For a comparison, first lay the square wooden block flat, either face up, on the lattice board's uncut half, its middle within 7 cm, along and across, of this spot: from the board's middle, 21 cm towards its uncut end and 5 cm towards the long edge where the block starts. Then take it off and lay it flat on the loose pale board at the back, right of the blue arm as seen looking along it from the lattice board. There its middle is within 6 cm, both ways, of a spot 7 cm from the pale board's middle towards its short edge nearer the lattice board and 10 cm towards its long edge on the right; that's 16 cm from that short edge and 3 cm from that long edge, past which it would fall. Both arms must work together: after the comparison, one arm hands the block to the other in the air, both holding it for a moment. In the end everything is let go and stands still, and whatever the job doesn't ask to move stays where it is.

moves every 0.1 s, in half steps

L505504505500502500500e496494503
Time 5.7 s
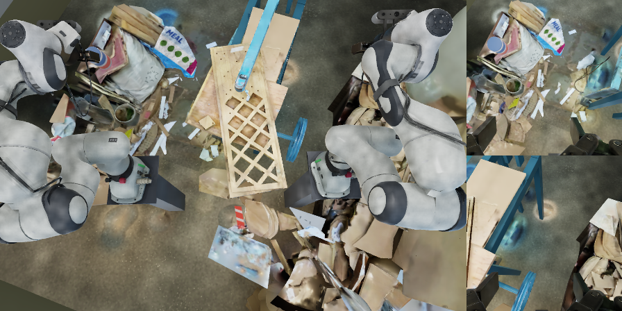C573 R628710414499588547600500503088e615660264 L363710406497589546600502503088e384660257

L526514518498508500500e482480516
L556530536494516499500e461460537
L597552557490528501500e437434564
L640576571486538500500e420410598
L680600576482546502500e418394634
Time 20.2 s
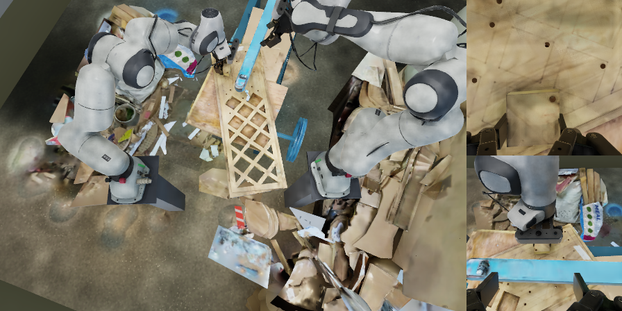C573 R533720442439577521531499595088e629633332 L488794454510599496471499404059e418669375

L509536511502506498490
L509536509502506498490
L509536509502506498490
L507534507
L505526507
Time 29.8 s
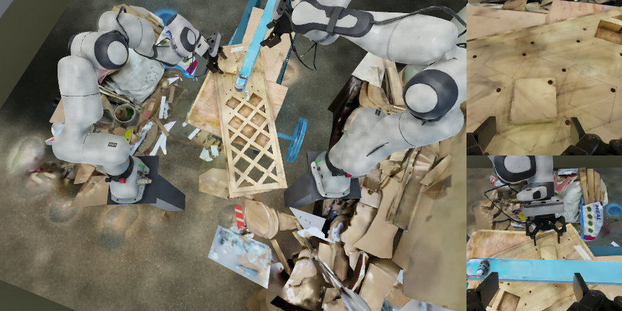C573 R533720442439577520531499595088e629633332 L492795458562577488481500402088e394675389

L531520512501498494500
L531520512501498494500
L531522512503498494500
L529520512503498494500
L524514513
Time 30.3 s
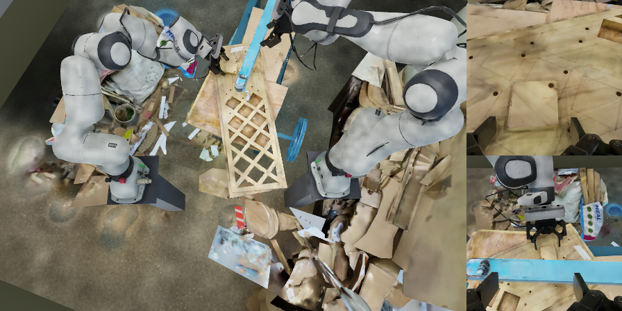C573 R533720442439577520531499595088e629633332 L494798458562577488481500402088e395677390

L521510513
L516506514
L514506514
L514506514
L515506510
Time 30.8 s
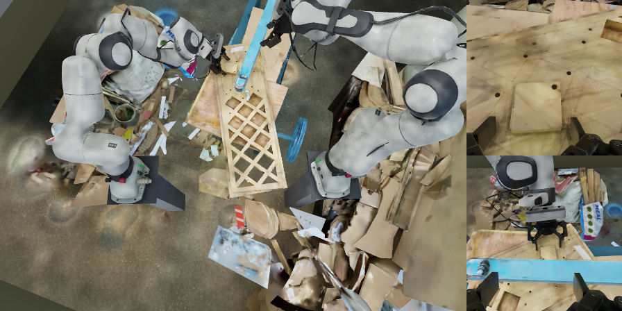C573 R533720442439577520531499595088e629633332 L495798459563577489482500402088e396678390

L511506508
L508502503
L504500501
hold
L498496498
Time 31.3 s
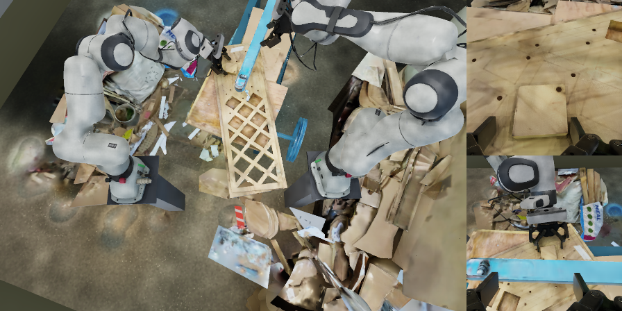C573 R533720442439577521531499595088e629633332 L497799460565576489482501402088e396680391

L498496498
L498496498
L496498497
L496498499
L496498499
L496498499
L496498499
L496498499
L496498499
L496498499
L496498497
L496498497
L498498498
L498498498
L499498496
L496492487498502502500
L493486477496504503500
L493486477496504503500
L493488479496502503500
L490494483
L490498483
